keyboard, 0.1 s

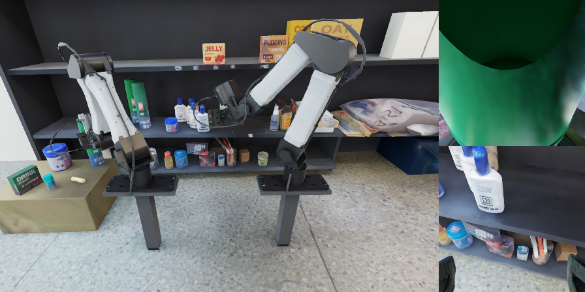R 9 318 836, -23 44 87, 96 -2 27, 85. L -549 407 861, -67 28 69, 72 -2 70, 56. Camera 439, 0 46 89, 100 0 0

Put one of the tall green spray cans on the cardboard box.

R> x1 L> f1 x11
